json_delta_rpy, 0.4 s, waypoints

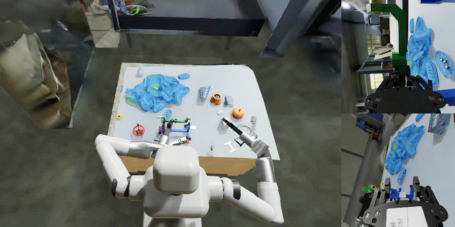R 438 -321 236, 78 60 -19, 18 -51 -84, 40. L 451 20 189, 95 -29 -12, -12 0 -99, 11. Camera -122 19 1243, 51 1 -86, 3 -100 1

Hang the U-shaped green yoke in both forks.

{"right": {"position": {"x": 0.0, "y": 0.0, "z": 0.1}}, "left": {"position": {"x": -2.2, "y": -4.7, "z": -21.5}, "rotation": {"roll": 0.4, "pitch": -4.2, "yaw": -0.4}, "grip": 0.11}}
